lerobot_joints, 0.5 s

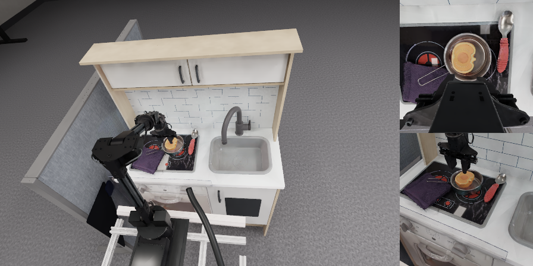R joints 6 7 25 0 48 6, 316 36 100, 16 0 -99, 0 -100 0, 32. Camera -192 -258 764, 62 19 -76, 14 -98 -13
{"j1.pos": 6.2, "j2.pos": 6.9, "j3.pos": 25.1, "j4.pos": 0.1, "j5.pos": 48.4, "j6.pos": 5.9, "grip.pos": 58}

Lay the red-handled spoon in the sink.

{"j1.pos": -8.4, "j2.pos": 18.3, "j3.pos": 19.4, "j4.pos": 3.0, "j5.pos": 43.9, "j6.pos": -9.7, "grip.pos": 58}
